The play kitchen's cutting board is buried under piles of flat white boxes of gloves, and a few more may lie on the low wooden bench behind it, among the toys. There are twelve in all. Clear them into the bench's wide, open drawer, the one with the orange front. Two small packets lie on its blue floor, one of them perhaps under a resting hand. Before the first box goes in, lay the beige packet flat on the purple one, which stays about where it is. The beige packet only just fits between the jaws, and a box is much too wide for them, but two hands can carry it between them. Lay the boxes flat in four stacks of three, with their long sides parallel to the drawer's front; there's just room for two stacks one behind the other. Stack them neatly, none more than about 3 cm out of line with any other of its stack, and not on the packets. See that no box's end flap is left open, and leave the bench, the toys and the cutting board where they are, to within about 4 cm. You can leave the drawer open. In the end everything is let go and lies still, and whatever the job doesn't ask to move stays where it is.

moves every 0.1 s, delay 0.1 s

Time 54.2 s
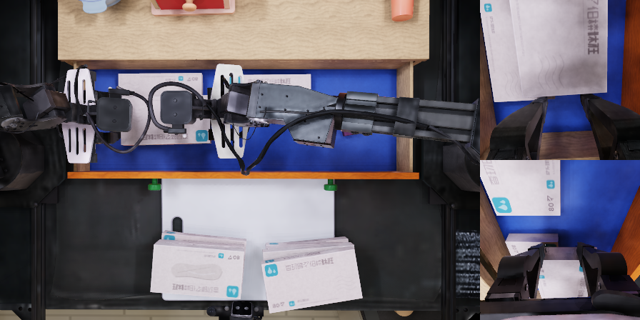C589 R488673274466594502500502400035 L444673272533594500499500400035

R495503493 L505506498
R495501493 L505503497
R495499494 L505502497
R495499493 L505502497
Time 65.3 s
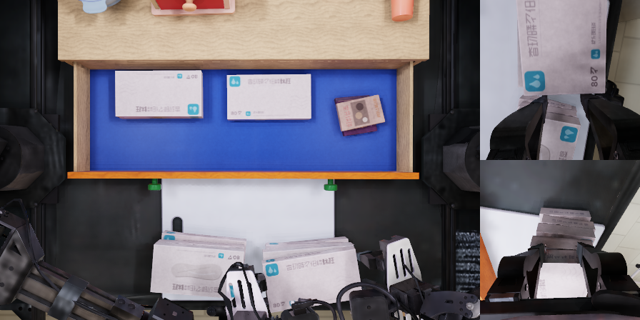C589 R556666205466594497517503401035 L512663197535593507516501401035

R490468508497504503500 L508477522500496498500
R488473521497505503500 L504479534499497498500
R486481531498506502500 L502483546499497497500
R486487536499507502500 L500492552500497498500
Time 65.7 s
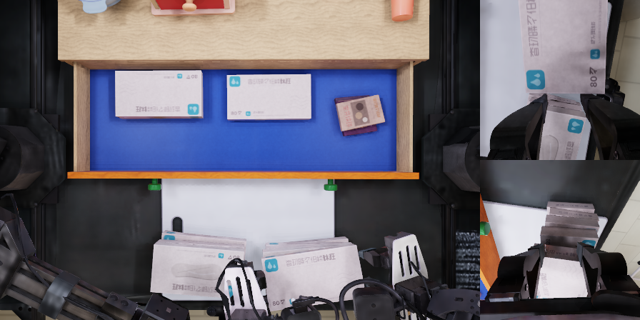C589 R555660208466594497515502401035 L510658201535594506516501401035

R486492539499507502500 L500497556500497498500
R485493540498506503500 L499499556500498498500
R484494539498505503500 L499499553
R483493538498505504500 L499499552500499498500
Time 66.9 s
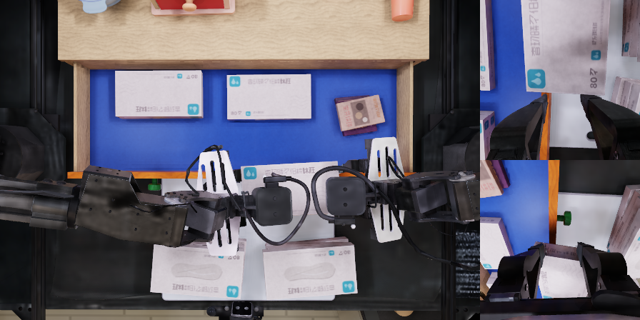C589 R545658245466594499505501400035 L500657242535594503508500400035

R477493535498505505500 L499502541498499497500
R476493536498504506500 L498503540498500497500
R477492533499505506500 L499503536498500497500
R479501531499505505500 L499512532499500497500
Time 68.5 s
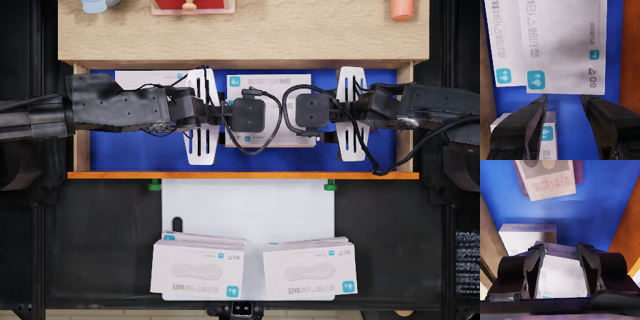C589 R537672273466594501500501400035 L493671272535594501500501400035

R492503500500500503500 L505513497
R493500500500500503500 L506510497
R493497500500501503500 L506507497
R493496499500501504500 L506506497
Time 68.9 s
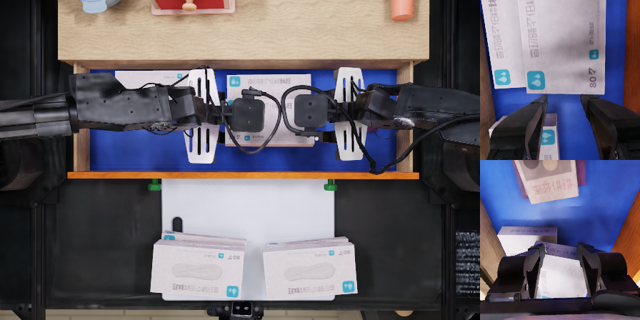C589 R537675273466594501501501400035 L493673272535594500499501400035

R493496499500501504500 L505506497
R493495499500501503500 L506505497
R493495499499501503500 L506505497
R493495498499501503500 L506505497
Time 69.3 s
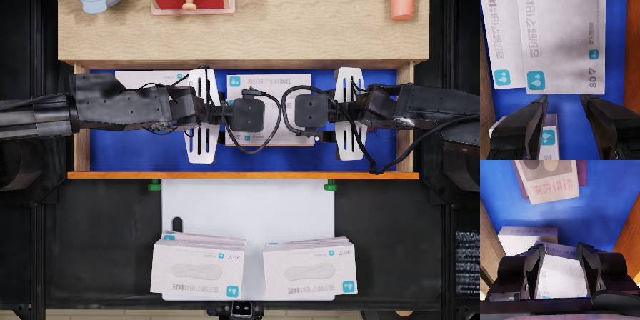C589 R537675273466594501501501400035 L493673272535594500499501400035

R493495499499501503500 L506505497
R493495499499501503500 L505506497
R494495499499501503500 L506505497
R493495499500501503500 L506505497
R493495499500501503500 L506505497
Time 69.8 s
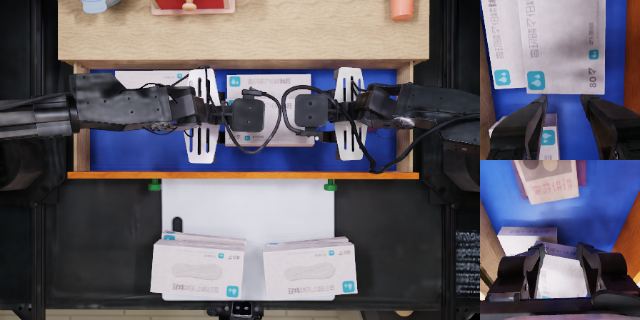C589 R537675273466594501501501400035 L493673272535594500499501400035

R493495499500501503500 L506505497
R493495499499501503500 L506505497
R493495499499501503500 L505506497
R491492509499503504500 L507503507498498499500
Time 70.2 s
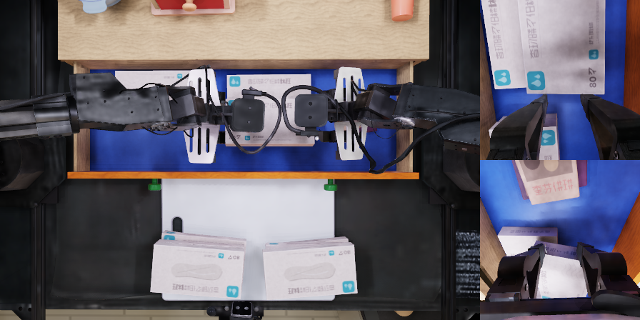C589 R537675273466594501501501400035 L493673272535594500499501400035

R489489519498505504500 L509501517498497498500
R489489532499504504500 L509502530498497498500
R489491539499503503500 L509503538498498499500
R489491530499503504500 L509503528
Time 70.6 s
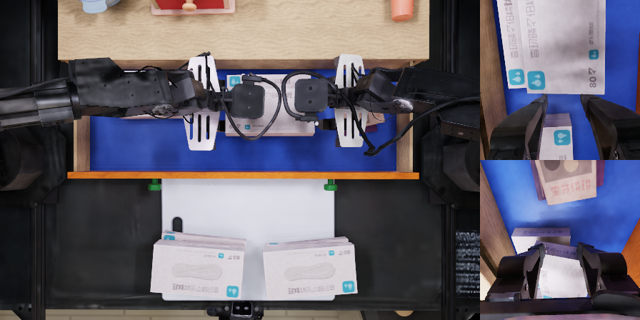C589 R538675280467594501500500400035 L493673279535594500499501400035

R491502516500501503500 L507513513498500499500
R493512505501499503500 L505523501
R493510502501499503500 L505522497499501499500
R493505500500500503500 L505518497
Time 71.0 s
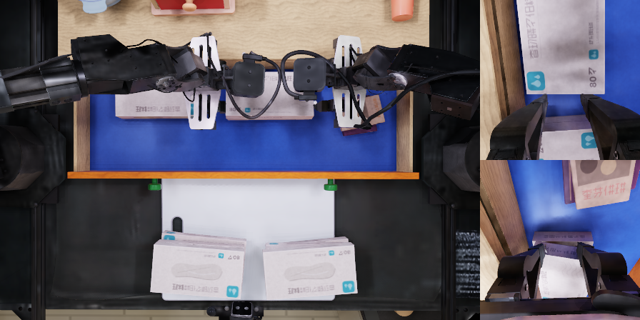C589 R538677287467594501500501400035 L493676286535594500498500400035

R499505500499501501500 L499517499499499501500
R505507501499501499500 L492517502499498503500
R511504499 L487513501499499503500
R515501498 L484509500
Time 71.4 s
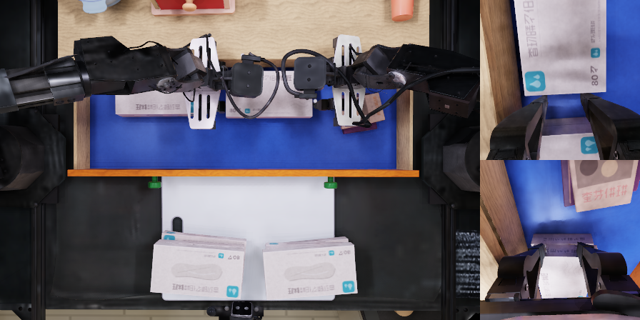C589 R538679287467594501499501400035 L493678286535594500498501400035

R510485496500498501500 L489494496499501502500
R502472495502496502500 L497481493500501501500
R504471483501497502500 L502479480
R506473473501498501500 L506480468
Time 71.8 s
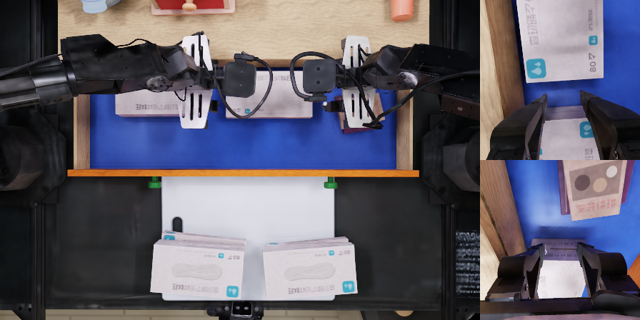C589 R542677286468595500502501400035 L490675286534594500497502400035

R507478468 L506484463499499500500
R511484464 L506489460
R513488462 L506491460499498501500
R512489460 L507494457499498501500
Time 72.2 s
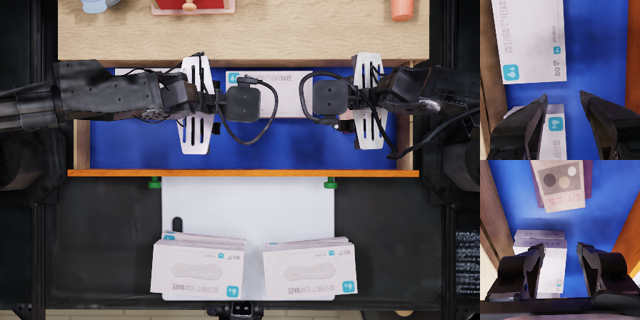C589 R544669276467594501502502400035 L491667274534594501499502400035

R508493473 L505497470
R509494473 L505498470499499501500
R511494469 L505498467499497501500
R512492460 L506498458499497501500
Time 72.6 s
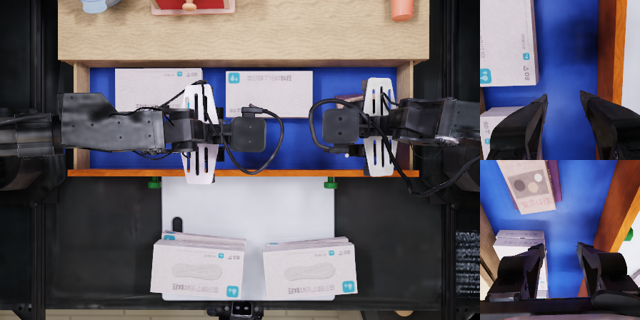C589 R547666266467594501502502400035 L493665263534594502502501400035

R509495471 L504500468
R510497473499498500500 L504502469
R511497470 L505503467
R514497461500498500500 L507504458499499502500
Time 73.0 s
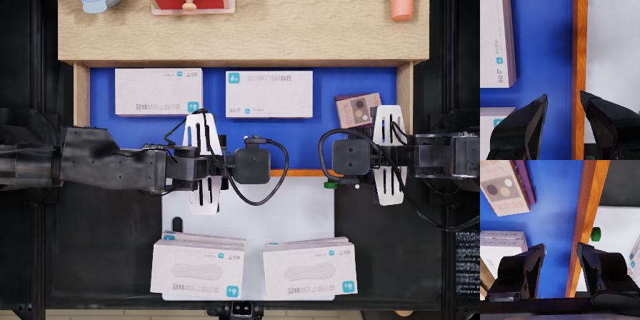C589 R549664255466594501502502400035 L495662252535594502504501400035

R510498470 L504506466
R511499472500497500500 L504507468
R512499470 L505507466500498502500
R514499462500498500500 L506507458
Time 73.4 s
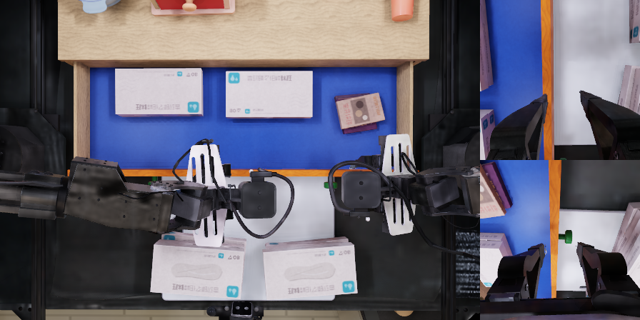C589 R552663245466594500504501400035 L496661242535594502504500400035

R511500472501497500500 L504507467
R510499473 L504507468
R511500471501499500500 L505507467500498502500
R512499462 L505507459
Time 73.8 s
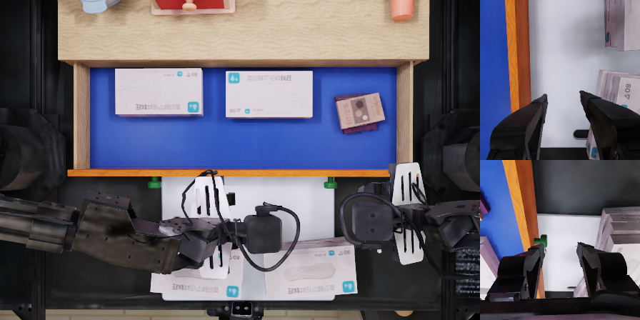C589 R555663235465594500504501400035 L498661230535594502505500400035

R508498472 L503508467
R507498472500497500500 L503508467501499502500
R507498469 L505507465
R509498462 L505508460
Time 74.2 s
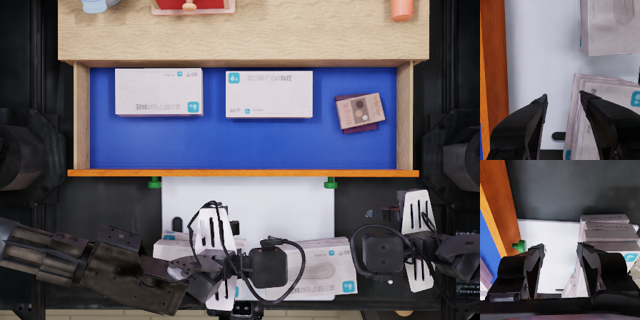C589 R560663223466594499506501400035 L500661218535594503507500400035

R507498471 L502508467
R506498475 L502509473500499501500
R504498478500499500500 L503508477
R505498477 L503508477
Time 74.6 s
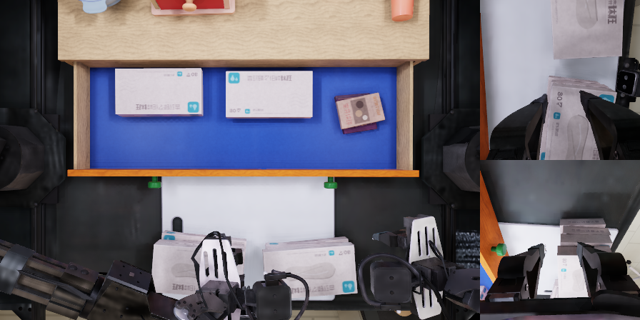C589 R562663214466594499507501400035 L501661208535594503507500400035

R504499481 L502508478
R503498483 L501508481
R502498488 L501509487
R498498492 L503509493
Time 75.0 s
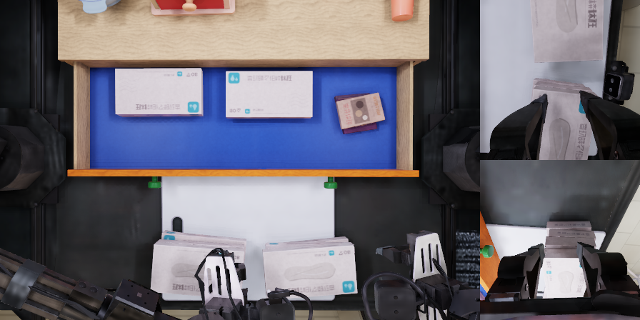C589 R564664207467594498508501400035 L503661201535594503508500400035

R494499495 L505509497
R492500496 L507510498
R490500497 L508509498
R489500498 L508511500
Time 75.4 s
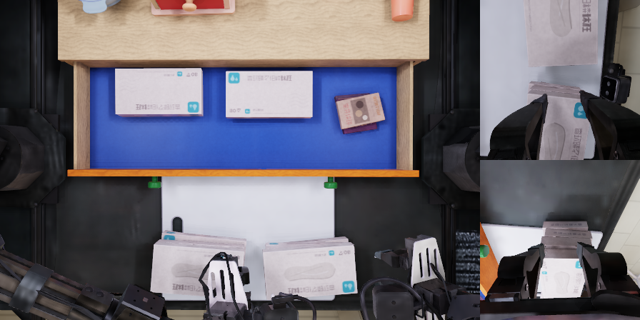C589 R563664206467594498509501400035 L504662199535594503508500400035

R492499498 L505509501
R495499498 L503508501
R497498498 L502508501
R497498499 L501508501
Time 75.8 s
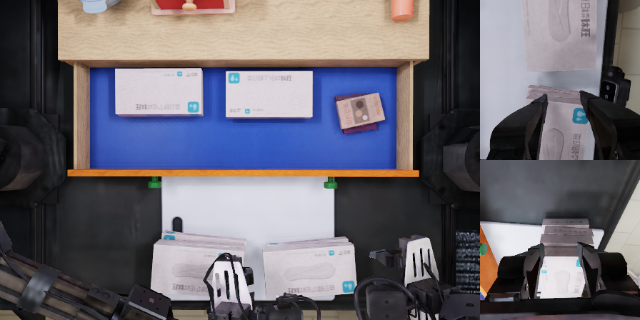C589 R562665206467594498508501400035 L506662199535593503508500400035

R497497499 L501508501
R497497499 L501508501
R498498499 L501506501
R499498499 L500502500
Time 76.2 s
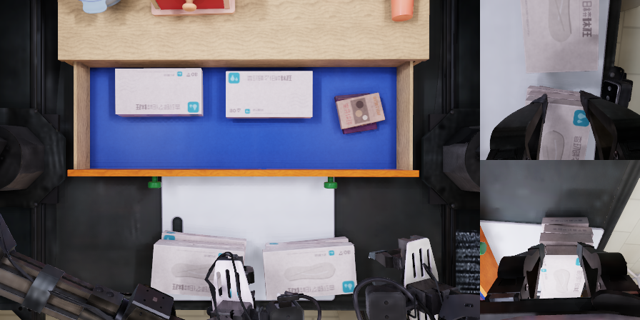C589 R561664205466594498508501400035 L506664199534594503508500400035

hold
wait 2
R499510502501499500500 L506507500
R497519503502499500500 L512514500
R496524504 L513517500500501499500
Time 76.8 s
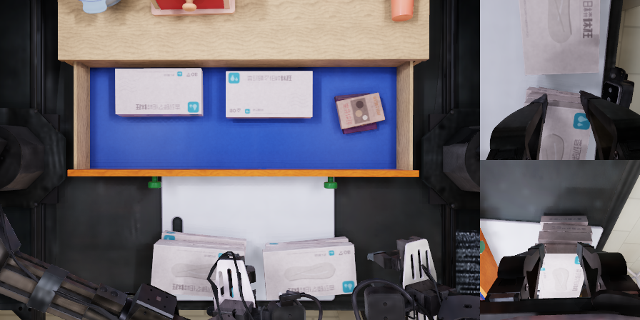C589 R560665205466594498509501400035 L507666199534594503508501400035

R497524504502501499500 L511517501
R496515501500502499500 L507511501500502499500
R495507500 L504506500
R491503501499502501500 L508502506
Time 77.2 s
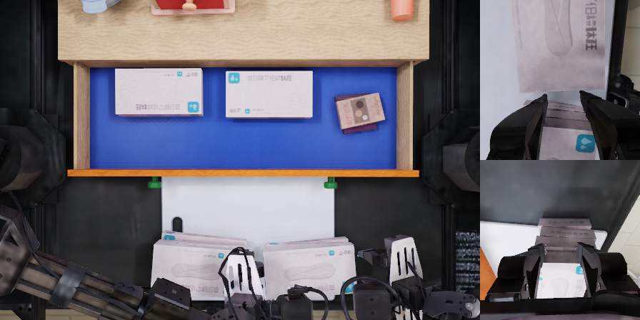C589 R558671205466594499509502400035 L510671199534594503507501400035

R486500500499502502500 L513501511500498499500
R487497500499501503500 L513498513500497498500
R489496500499501503500 L513496515501497497500
R489494502499501503500 L513494515501497497500
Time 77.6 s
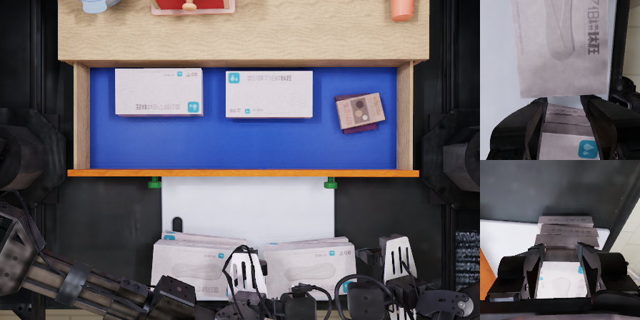C589 R556672205465594499509502400035 L511671200534594503506501400035

R490492502499502503500 L513492515500497497500
R490488502498502503500 L513487515500497497500
R490484503498503503500 L514482515500497496500
R489475505498504503500 L514473516500496496500
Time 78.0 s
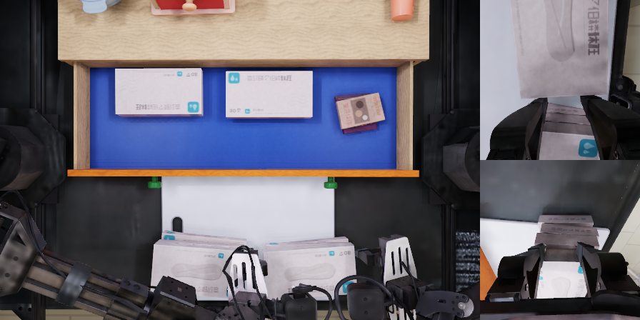C589 R556671205465594499509502400035 L511671200533594503506501400035

R488467506497505503500 L514465517499496495500
R484464517497505503500 L509462530499496495500
R481465528497506504500 L505463542499496496500
R482472528497506504500 L505469543500496496500
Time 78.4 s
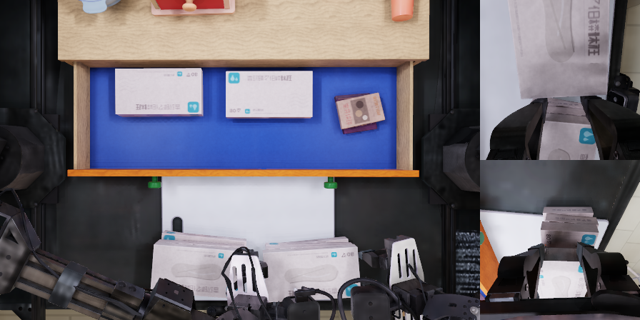C589 R555663207466594499509502400035 L511665202533594503506502400035

R482481534498507503500 L505477547499496495500
R482487540498506503500 L504480552499497494500
R484490536499506503500 L506482548499497494500
R484493539499506504500 L506485550499496494500
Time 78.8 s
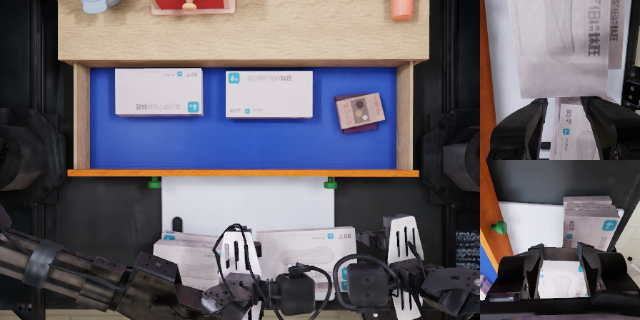C589 R552658216466594499506501400035 L507660212532595503505502400035

R482494542499506504500 L504486552499497494500
R483494536498505504500 L505485546499496494500
R482494537498506504500 L504486546499497493500
R481495540498505504500 L503488548499497492500
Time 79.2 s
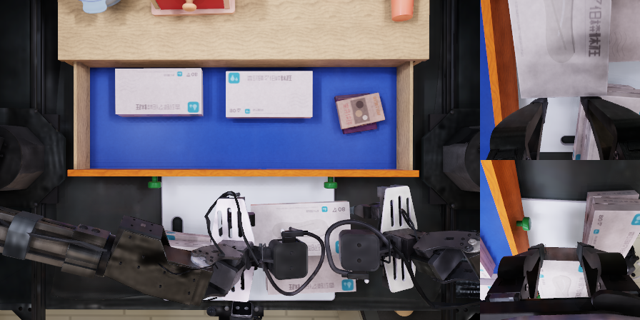C589 R549658227466594500505502400035 L505660224531595503504502400035

R484495534498506505500 L505487542499497493500
R484496536498506505500 L505488543499497493500
R482495537498505505500 L503488544498498492500
R484495532498505505500 L504489537498497493500
